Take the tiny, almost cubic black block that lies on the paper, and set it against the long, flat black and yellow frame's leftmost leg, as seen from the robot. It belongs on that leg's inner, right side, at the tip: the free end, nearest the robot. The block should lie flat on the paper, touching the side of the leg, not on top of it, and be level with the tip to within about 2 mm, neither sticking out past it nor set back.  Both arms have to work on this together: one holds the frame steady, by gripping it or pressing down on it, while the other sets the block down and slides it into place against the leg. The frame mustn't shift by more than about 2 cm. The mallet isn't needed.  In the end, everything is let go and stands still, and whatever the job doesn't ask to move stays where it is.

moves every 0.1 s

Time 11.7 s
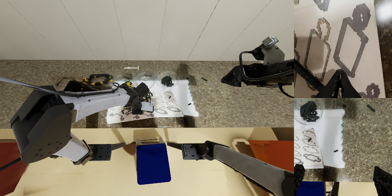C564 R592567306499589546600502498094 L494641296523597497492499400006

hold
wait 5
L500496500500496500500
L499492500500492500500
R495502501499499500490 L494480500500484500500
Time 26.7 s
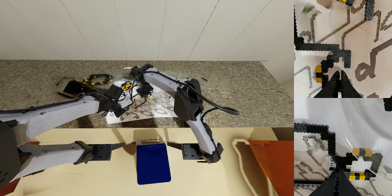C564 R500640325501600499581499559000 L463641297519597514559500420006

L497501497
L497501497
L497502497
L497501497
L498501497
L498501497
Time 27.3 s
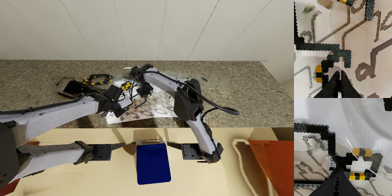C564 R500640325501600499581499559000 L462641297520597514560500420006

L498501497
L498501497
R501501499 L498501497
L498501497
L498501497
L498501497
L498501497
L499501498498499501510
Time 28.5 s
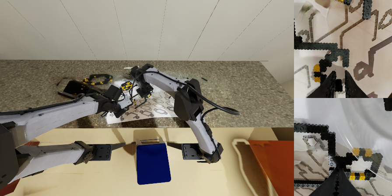C564 R500640325502600499581499559000 L462641296520597514559499420015

L500479501
R501495499 L496467499
R501490500 L493456498
R501475500 L484457492
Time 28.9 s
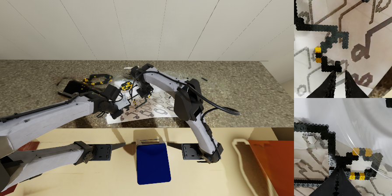C564 R501640324503600497581499559000 L458637292515598509561498421015

R499462502 L480461491505501496500
R495453507504500503500 L481472491505502496500
R491446511507500505500 L483483488504503496500
R492452510507500506500 L492490491502504496500
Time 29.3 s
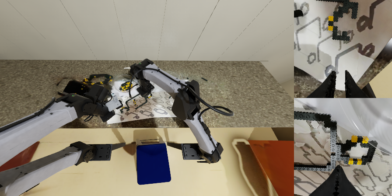C564 R502633323506600493581499559000 L448631287514598511563500422015

R491460511507500506500 L499490497503504495500
R493472509506500505500 L507489505504504494500
R491478510507500505500 L511488508505504494500
R490480511507500506500 L513488510505503493500
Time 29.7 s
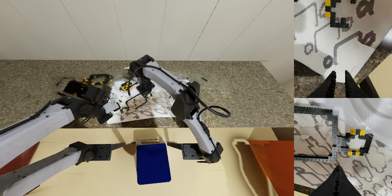C564 R503629322508599491580499559000 L445631284513599509562499421015

R489480514508500507500 L514488511506502493500
R488480515509500507500 L514488511506502493500
R487480515509500507500 L514488511506502493500
R488482514509500507500 L513489511506502494500
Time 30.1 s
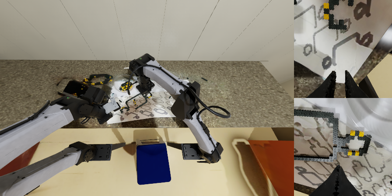C564 R501627323506600494580499559000 L446630284515598510561498421015

R492486511507500505500 L510491511505501495500
R494491507505500504500 L507492511505501497500
R496491506504500503500 L505493511504500498500
R497491505504500503500 L504494510504500499500
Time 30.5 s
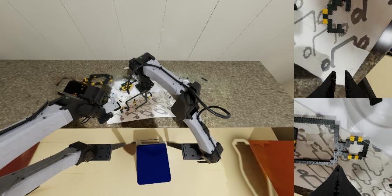C564 R500627324503600496580500559000 L448629285518598511561497421015

R498492503503500502500 L503495509504500499500
R499492502 L501498505
R500492501 L501499502
R501494500
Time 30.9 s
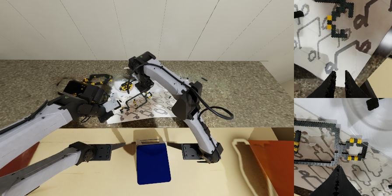C564 R499625325501600498581500559000 L448628286519597513561499420015

R501498499
R502501499
R502502499
hold
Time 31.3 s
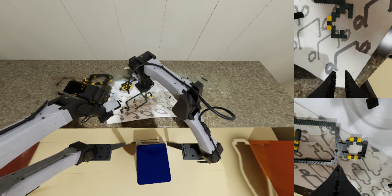C564 R500625325501600498581500559000 L448628286519597513560499420015

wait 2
R500502501 L502500502
R500504500 L504500504499501500500
R500511499500501500500 L512500509
R500517499 L518502513499501501500
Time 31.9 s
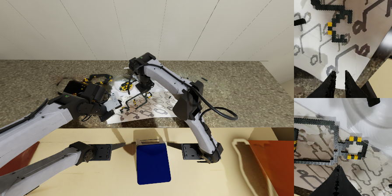C564 R501627324503600497581499559000 L451627288520597514558500419015

R498520501501502501500 L525506516
R496520503502502502500 L525508518
R495515504502502502500 L519508517499497502500
R494512504502502502500 L513511514499497502500
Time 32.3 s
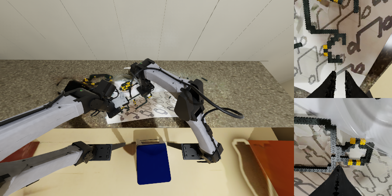C564 R501633323504600496581499558000 L459627292521597513555499417015

R494509504502502502500 L508515511499497502500
R496511502 L506517509499498502500
R497509501 L504515508499498503500
R497508501 L501514506500498503500
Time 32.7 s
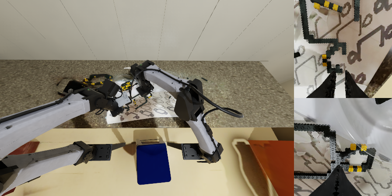C564 R500636325502600498582499557000 L463630295522597512555498417015

R498507500 L499514505499498503500
R498508499500501501500 L497516504499498503500
R498508499 L496518501498498503500
R498506500 L495518500498499503500
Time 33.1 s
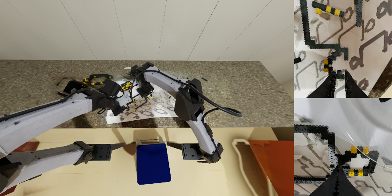C564 R501638324503600498583499556000 L464632297522596514555499416015

R497503500501502501500 L494519498498499503500
R497501500 L493518496497499504500
R497500500 L492518493496499504500
R498499500 L491518492496499504500
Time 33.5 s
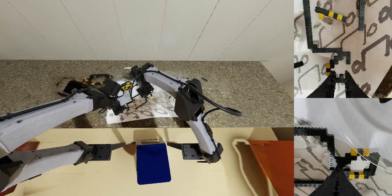C564 R500639325502600498584499555000 L465632298523596516555500416015

R498499499 L491517491496499504500
R498499499 L490518491495499505500
R498500499 L491517491495499505500
L492514492496499504500
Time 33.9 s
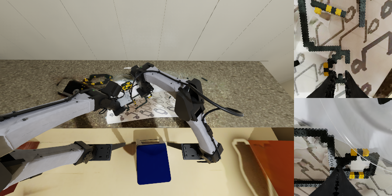C564 R500639325502600499584499554000 L464635297521597513555499417015

R499501499 L494509495498499503500
L496503498
hold
hold
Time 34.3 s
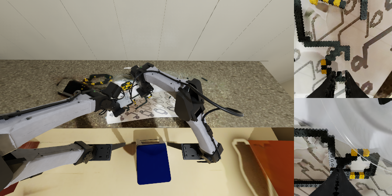C564 R500639325502600499584499555000 L463636296519597512555500417015

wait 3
R499501500 L500501500
R497503501 L499503500500498500500
R497504501 L498504501
R497505501 L498505501
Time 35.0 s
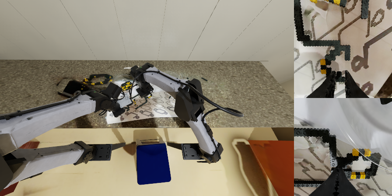C564 R500639324502600499584499555000 L462637295519597512556500417015

R498505501 L499505501
R498506502 L499505501
R499507502 L499504501
R499507501 L500503502
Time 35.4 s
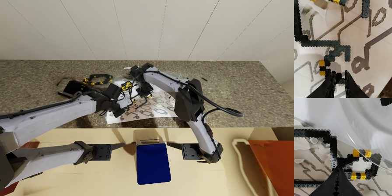C564 R500639325501600499584499555000 L462638295519597513556500417015

R499507501 L500502502
R500507500 L499502501
R500507500
R500507500
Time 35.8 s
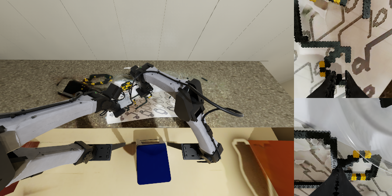C564 R499639325501600500584499555000 L462638296519597513556500417015

R500507500
R500507500
R500507500
R500507500
R500507500
R500506500
R500506500
R500503500
hold
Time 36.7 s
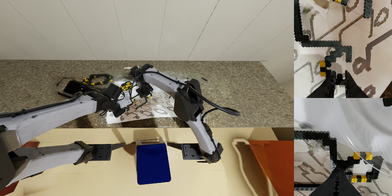C564 R499640325502600499584499555000 L462639296519597513556500417015

hold
L500501500
R500502500 L500503500
L500504500
L500504500
L501503501
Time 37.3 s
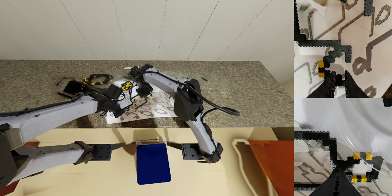C564 R499640325502600499584499555000 L462640295519598512557499418015

L501503501
L501503501
L501502501
hold
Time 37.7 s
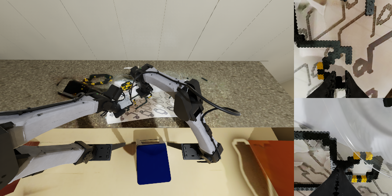C564 R499640325502600499584499555000 L462641295519597512557499418015

hold
hold
hold
L500500500500500500491
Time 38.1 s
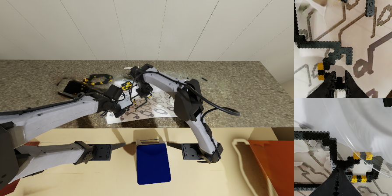C564 R499640325502600499584499555000 L462641296519597512557500418013

L500500500500500500491
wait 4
L501500500
L502499501
L503499500
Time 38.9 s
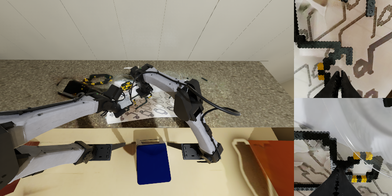C564 R499640325502600499584499555000 L462641296519597513557500418006

L504499499
L504500499
L502500500
L501500499
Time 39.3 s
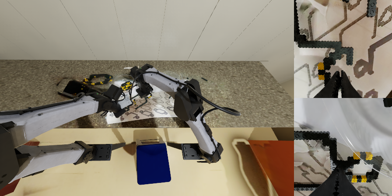C564 R499640325502600499584499555000 L462641296519597513558500418006

L501500498
L500500498
L499500497
L499500497
L500500497
L500499496
L500499496
L500499497
L499499497
L499499497
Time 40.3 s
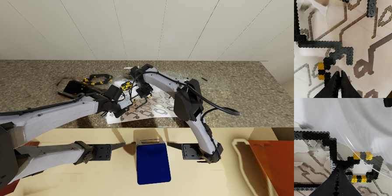C564 R499640325502600499584499555000 L462641296519597513558500418006

L499499497
L499499498
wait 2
L501499499
L502498500
L502497500
L502497500
L502497500
L502497500
L502497500
L502497501
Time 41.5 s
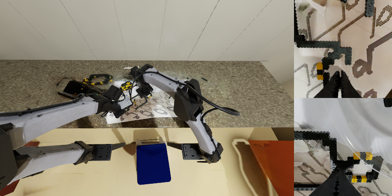C564 R499640325502600499584499555000 L462641295519597513557500418006

L501497501
L501497502
L501497502
L501498502
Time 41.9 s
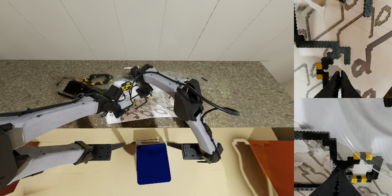C564 R499640325502600499584499555000 L462641295519597513557500418006

L501498502
L501499502
L500499502
L500499502
L501499502
L501499502
L500500502
L500500502
L501500502
L501499502
L501500501
L500501500
L500502499
L499502499
L499502499
L499502498
L499503498
L499503498
L498504497
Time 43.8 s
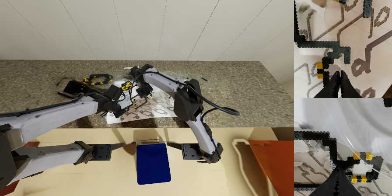C564 R499640325502600499584499555000 L463640295519597513557500418006

L498504497
L498503497
L499503497
L499502497
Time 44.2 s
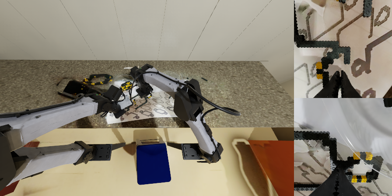C564 R499640325502600499584499555000 L462641295519597514557500418006

L499502498
L498502498
L499501498
L499501498
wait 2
L499501499499500500510
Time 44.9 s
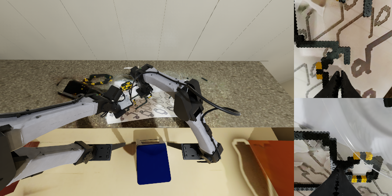C564 R499640325502600499584499555000 L462641295519597514557500418007

L499501499499500500511
L500500499499500500507
hold
hold
hold
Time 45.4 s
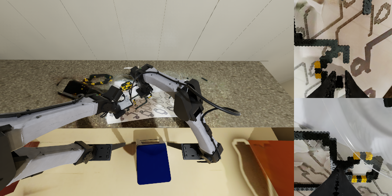C564 R499640325502600499584499555000 L462641294519597513557500418015

L502498501
L503497502
L503495503
L503492503
L502484503
L502477503
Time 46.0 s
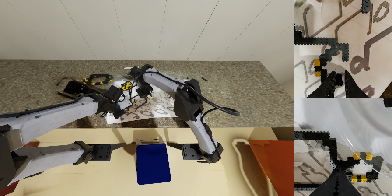C564 R499640325502600499584499555000 L462640294518598511557499418015

L497467500
L493460498
L485465491
L480475488
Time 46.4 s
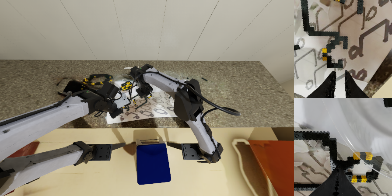C564 R499640325502600499584499555000 L459630293519597514558501419015

L479485485
L485492486499503499500
L487498484498504499500
L489501485498504499500
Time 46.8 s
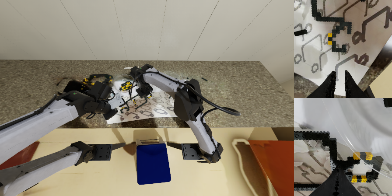C564 R499640325502600499584499555000 L454627290518597515559501420015

L491501487498504499500
L493500489499504498500
L494500490499503498500
L496501492499503498500
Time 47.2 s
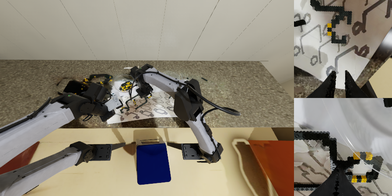C564 R499640325502600499584499555000 L450627288517597514559501419015

L497501492499503498500
L496501492499503498500
L497501492499503498500
L499500494500503498500
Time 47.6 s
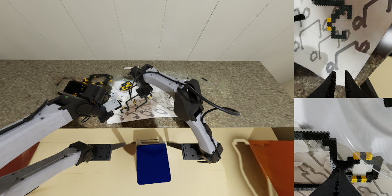C564 R499640325502600499584499555000 L449627286517598514559501419015

L501500495499503498500
L501501496499503498500
L502500497499503497500
L502500497500503497500
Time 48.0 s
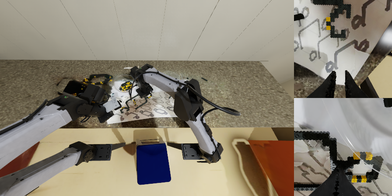C564 R499640325502600499584499555000 L449627286518597513558501419015

L502500497500502498500
L502500498
hold
hold
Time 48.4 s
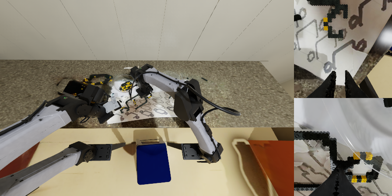C564 R499640325502600499584499555000 L449627285519597513557500418015

hold
hold
R500499500
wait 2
R500498500
R500497500
R500497500
R500496501
R500496501
R500495501
R500495501
R500494501
R500494501
R500493501
R499492501
R500491501
R500490501
R500487501
R500484501
R500478501
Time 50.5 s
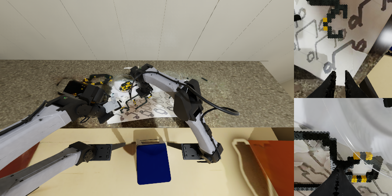C564 R499640325502600499584499555000 L449627285520597513557500418015

R500471500
R500462500
R500455500
R501454499
